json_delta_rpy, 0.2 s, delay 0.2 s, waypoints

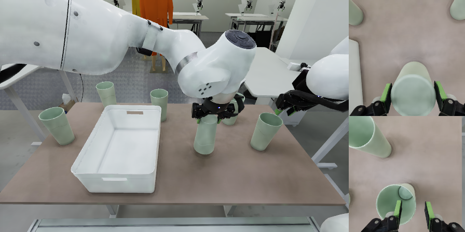R 429 -431 193, 34 7 -94, -1 -100 -7, 40. L 400 -130 168, 34 0 -94, 0 -100 -1, 69. Camera -79 11 576, 78 -2 -63, -1 -100 2

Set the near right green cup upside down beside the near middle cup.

{"right": {"position": {"x": 0.0, "y": 0.0, "z": -35.0}, "rotation": {"roll": -0.2, "pitch": 0.1, "yaw": -0.1}}, "left": {"position": {"x": -2.0, "y": 0.0, "z": -22.0}, "rotation": {"roll": 0.1, "pitch": 0.0, "yaw": 0.0}, "grip": 0.35}}
